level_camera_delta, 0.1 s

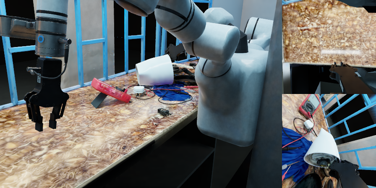R 121 231 1278, -78 47 42, -24 -84 49, 5. L -200 229 478, -12 98 -16, 60 19 77, 27. Camera 372, 0 32 95, 100 0 0

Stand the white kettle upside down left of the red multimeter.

R496455497512485493495 L500500500500500500499
